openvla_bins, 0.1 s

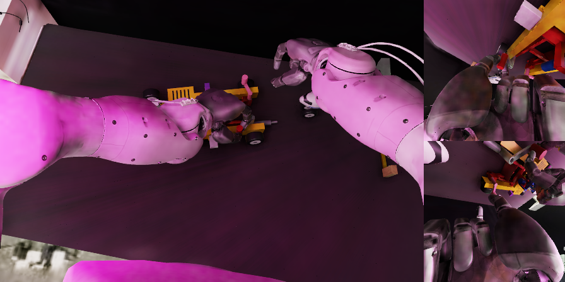R 155 -160 762, -33 26 91, -24 91 -34, 30, tips -48 -77 199, -45 -114 198, -26 -78 97, -6 -81 91, 13 -87 80. L 71 -23 763, 35 41 84, 29 -90 32, 10, tips -46 89 189, -47 108 190, -28 80 95, -8 83 91, 11 89 80. Camera 802, 0 -30 -95

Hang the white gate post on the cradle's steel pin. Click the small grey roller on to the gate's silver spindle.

128 128 128 128 128 128 86 128 128 128 128 128 128 128 128 128 128 128 128 128 128 128 129 129 129 128 128 128 0 128 128 128 128 128 128 128 128 128 128 128 128 128 128 128
